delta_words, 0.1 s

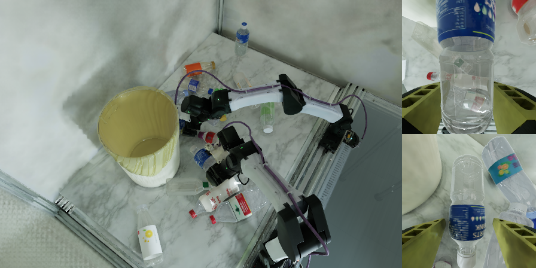R -78 978 637, -56 78 27, 9 -27 96, 78. L 56 906 375, -30 94 13, 76 16 63, 60. Camera 1029, -1 86 51, 100 1 0

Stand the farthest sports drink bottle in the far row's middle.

R left 1 down 17 away 1 tipaway 0 close 1 L right 0 tipaway 0 close 7
